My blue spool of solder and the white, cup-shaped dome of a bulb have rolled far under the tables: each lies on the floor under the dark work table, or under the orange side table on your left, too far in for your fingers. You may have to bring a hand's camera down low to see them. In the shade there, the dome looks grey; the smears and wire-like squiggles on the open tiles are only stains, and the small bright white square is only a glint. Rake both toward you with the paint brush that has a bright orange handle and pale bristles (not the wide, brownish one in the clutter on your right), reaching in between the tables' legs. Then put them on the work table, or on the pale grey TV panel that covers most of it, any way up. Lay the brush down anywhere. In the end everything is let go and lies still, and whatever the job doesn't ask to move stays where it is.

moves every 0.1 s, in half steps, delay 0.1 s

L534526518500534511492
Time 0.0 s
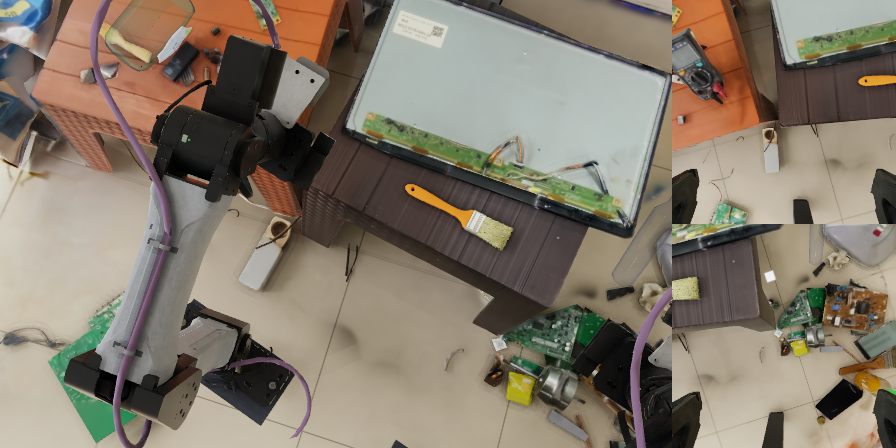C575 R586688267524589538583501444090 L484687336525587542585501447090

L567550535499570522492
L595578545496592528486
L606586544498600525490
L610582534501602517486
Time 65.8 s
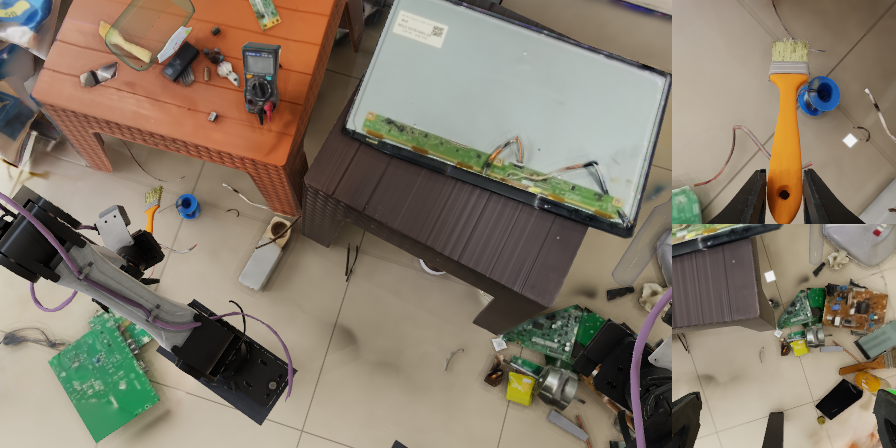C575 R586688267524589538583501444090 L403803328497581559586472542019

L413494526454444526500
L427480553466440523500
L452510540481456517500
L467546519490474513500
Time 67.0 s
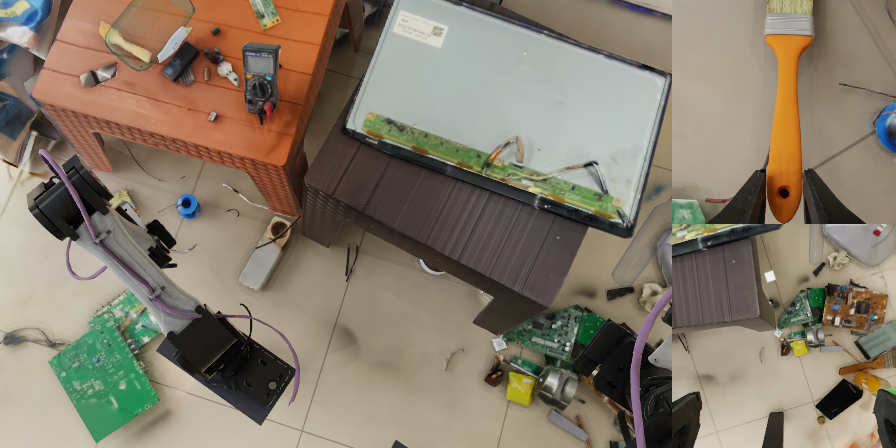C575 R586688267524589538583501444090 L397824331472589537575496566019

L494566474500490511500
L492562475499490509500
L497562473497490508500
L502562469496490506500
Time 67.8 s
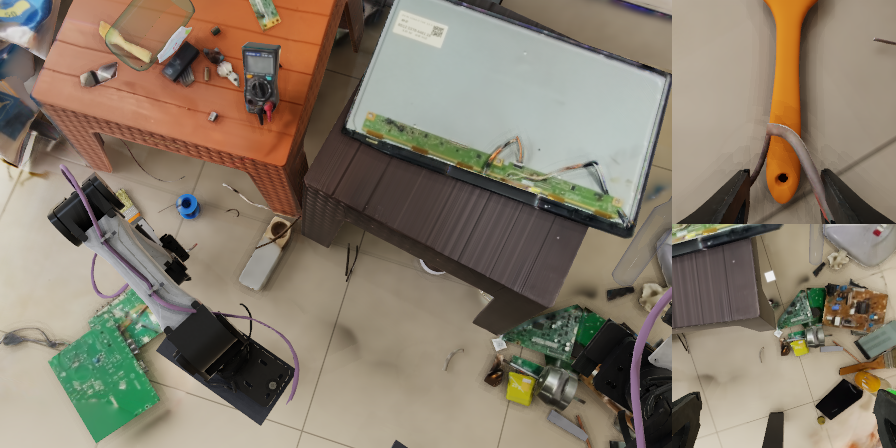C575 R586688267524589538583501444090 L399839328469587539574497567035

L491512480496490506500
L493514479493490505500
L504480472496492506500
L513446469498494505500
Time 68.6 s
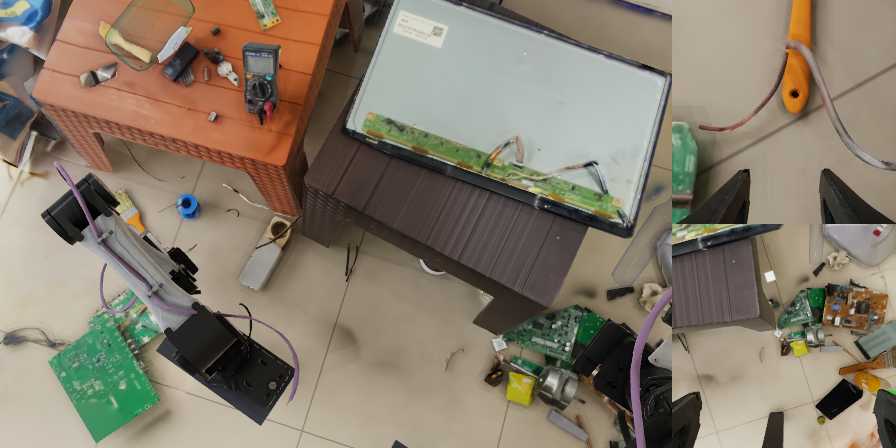C575 R586688267524589538583501444090 L406830318469589533572500569040

L527492615514540518530
L562500615514548513520
L573498606517540510511
L566494605524534511500
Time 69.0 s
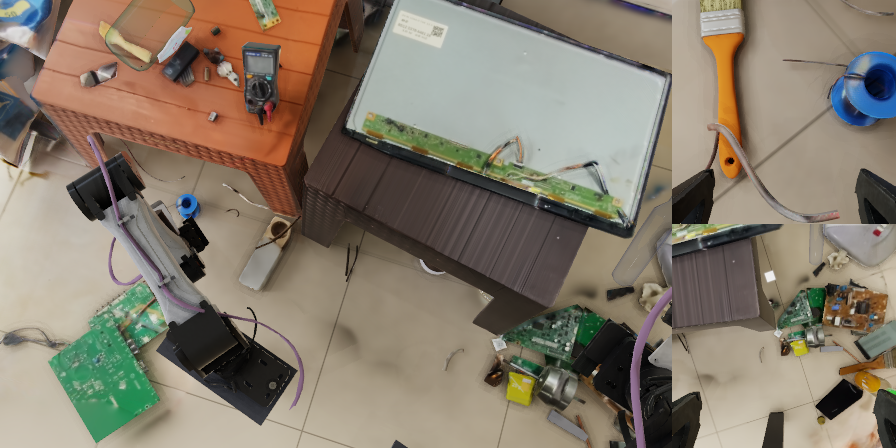C575 R586688267524589538583501444090 L411827336469583546584501554073

L535490577521520508500
L512488545516508506500
L500492515507500501500
L498496505
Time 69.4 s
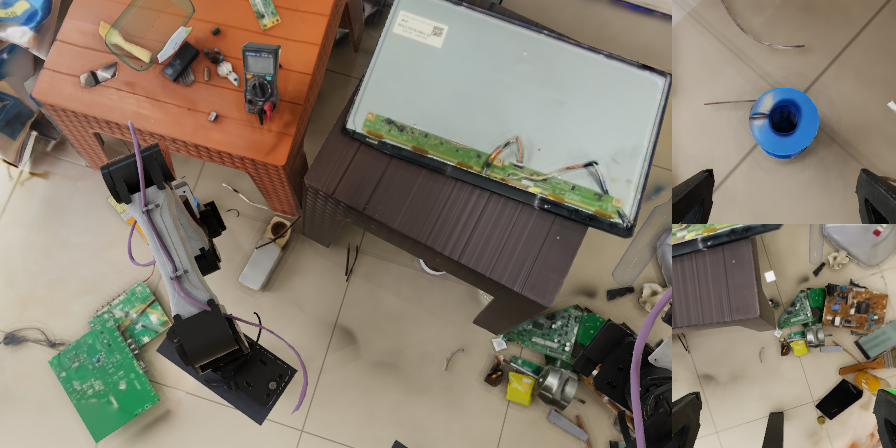C575 R586688267524589538583501444090 L418827347473578557590500543074

hold
hold
hold
L496512510
L492526517
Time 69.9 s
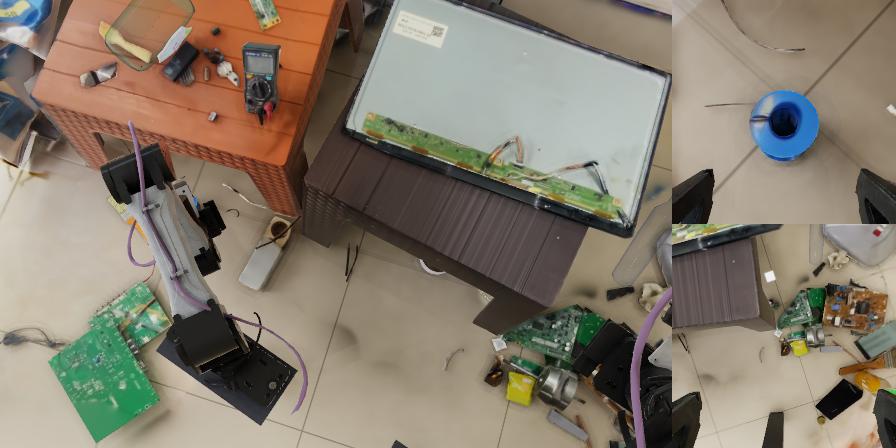C575 R586688267524589538583501444090 L418827347473577557590500543074

L490540522
L489546520
L492548517492500497500
L494548511491500495500
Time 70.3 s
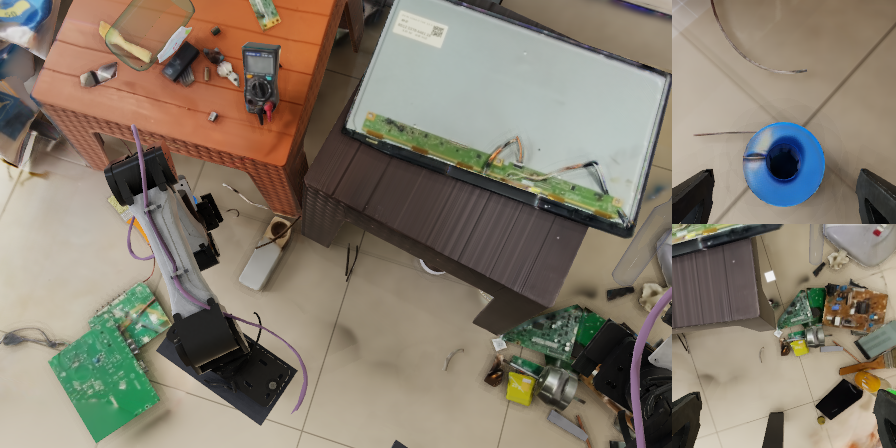C575 R586688267524589538583501444090 L415831353471574560590500543074

L498544505490500496500
L500540500490500496500
L503528492492500497500
L504520490492500497500
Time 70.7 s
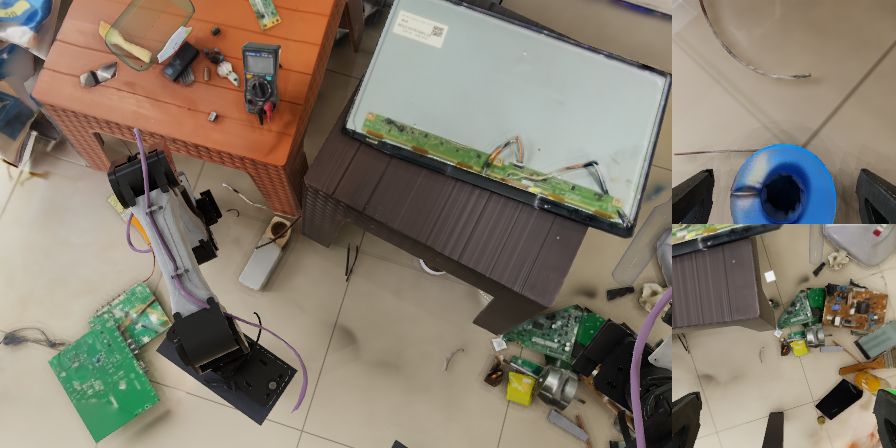C575 R586688267524589538583501444090 L413836356472575560590500543074

L507514486492500497495
L507512486492500497495
L506512489495500498490
L506510489495500498490
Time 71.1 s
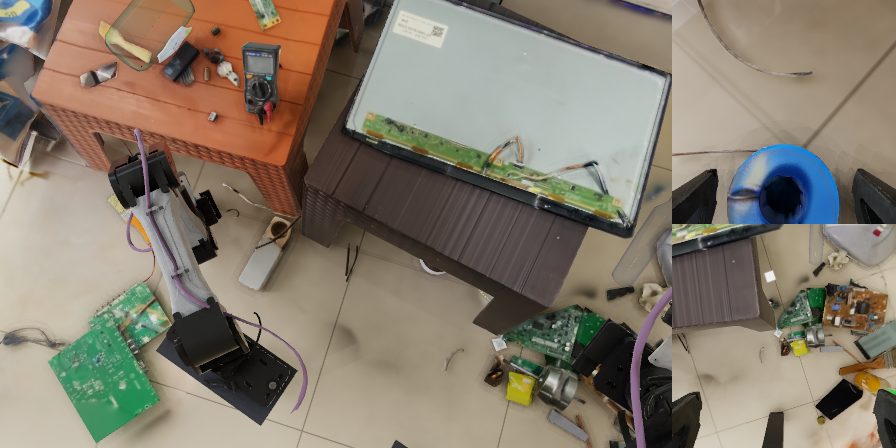C575 R586688267524589538583501444090 L413837356472576559590500543068

L504510490495500498490
L503506492496500500490
L502504495497500499490
L501502497498500501490
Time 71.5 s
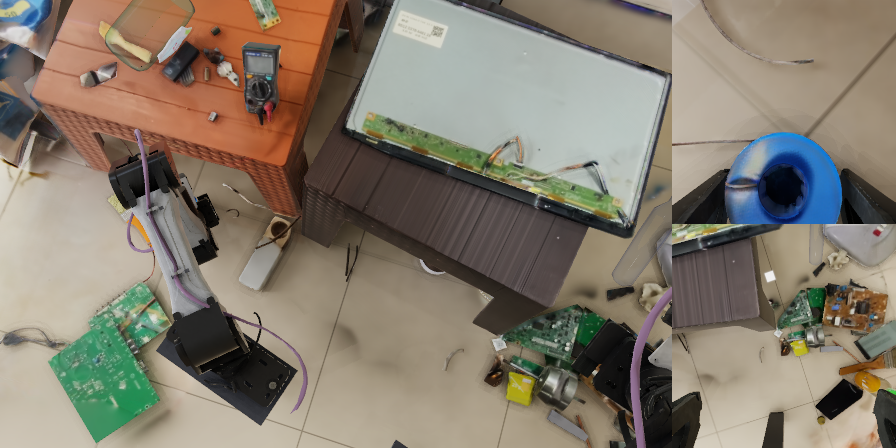C575 R586688267524589538583501444090 L414838355472577557590500543053

L500500500500502500490
L500500500500502500490
L500500500500502500495
L501500502500500500495
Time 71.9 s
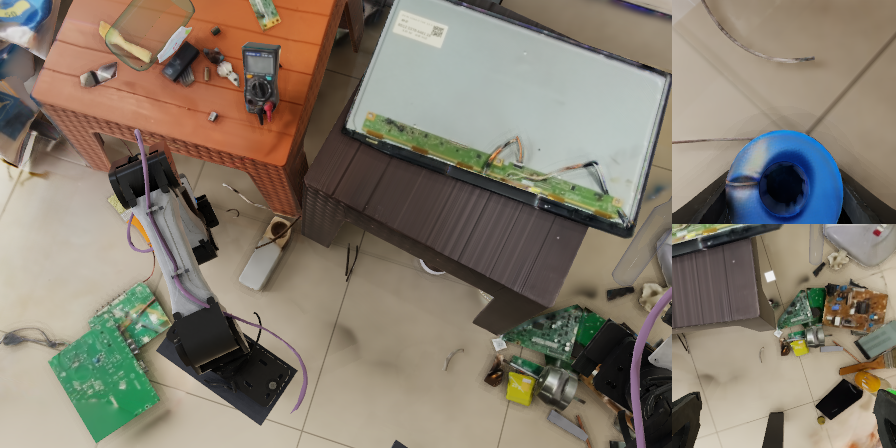C575 R586688267524589538583501444090 L414838355473577557590500543047

L505476491497502499495
L508450483495502498505
L521434463482504494500
L523422462475506491500
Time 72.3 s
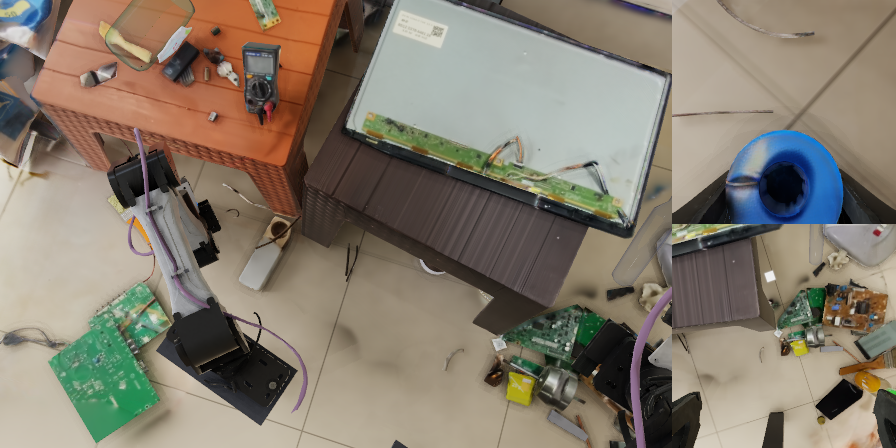C575 R586688267524589538583501444090 L416838351474580554590500543047

L532410454462510488500
L549412431447514483500
L565406403438518481500
L579406380430522478500
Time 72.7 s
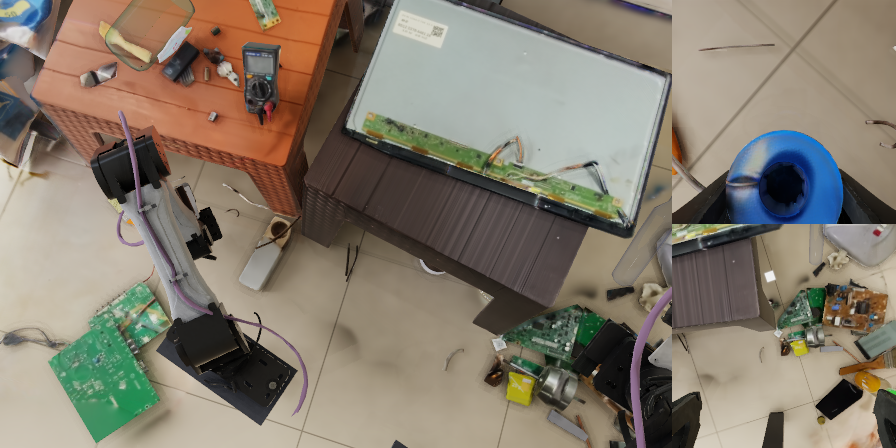C575 R586688267524589538583501444090 L422824338483592534591501541047

L585394373432524477500
L584382375432526479500
L580366390440528482500
L577356400445528484500
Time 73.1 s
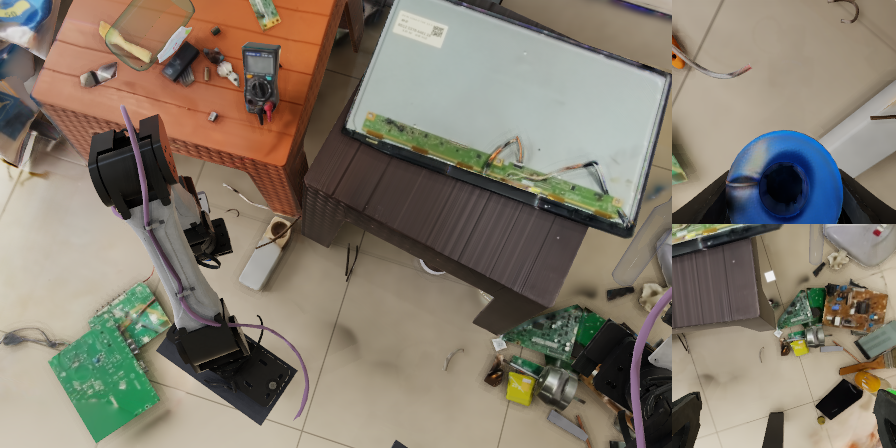C575 R586688267524589538583501444090 L435807323496600507596502529047

L570348420454528489500
L566342431460530493500
L562342456475530498500
L558342482487528501500
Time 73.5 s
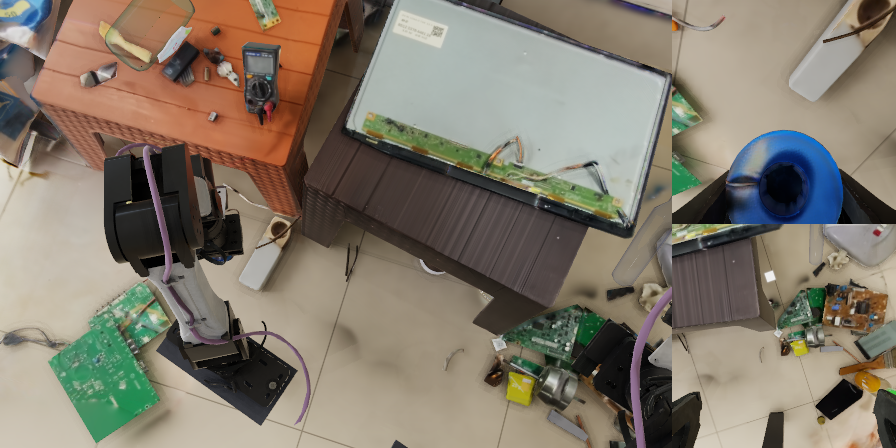C575 R586688267524589538583501444090 L445784318499600494599502512047

L553348519506528504500
L553352543519526505500
L559358557532526504500
L566362568540526503500
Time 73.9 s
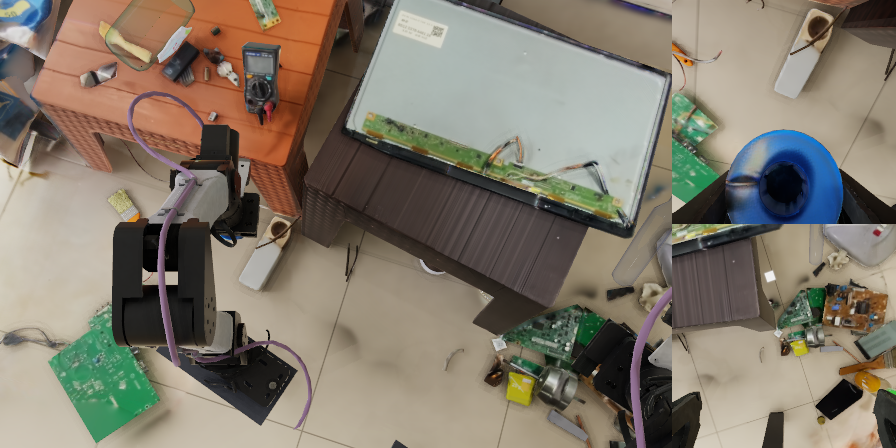C575 R586688267524589538583501444090 L455760326497600505600503494047

L583370573547528498500
L597376581551530493500
L619394576553534486500
L637408577553538482500
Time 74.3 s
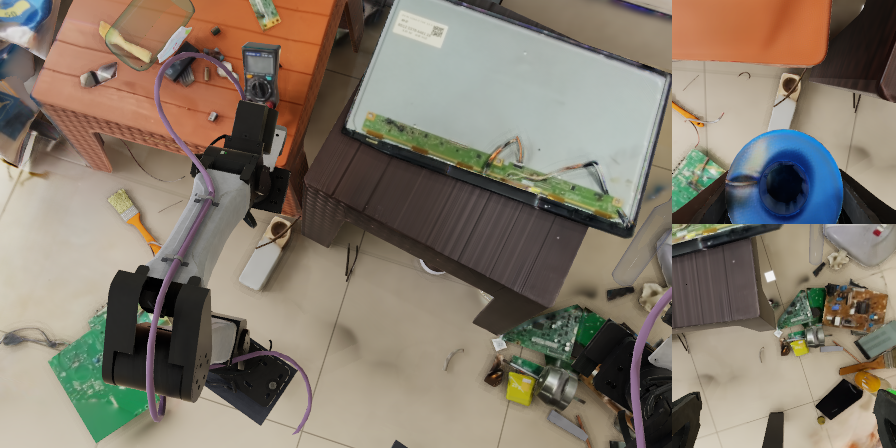C575 R586688267524589538583501444090 L469743336502596526597505476047

L657430568551542476500
L673442564549542473500
L682462549545544468500
L686474534541544468500
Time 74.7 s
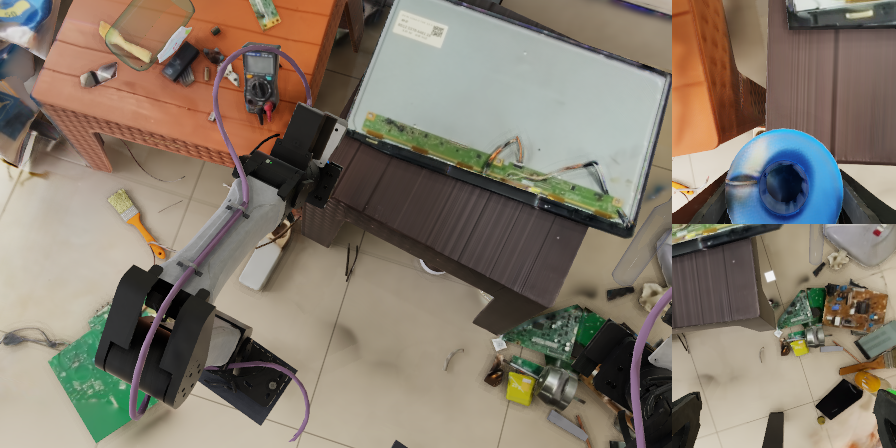C575 R586688267524589538583501444090 L492739342517590540588504453047

L671486519535538465500
L654498504530534468500
L606514503523522473500
L572520506518514477500
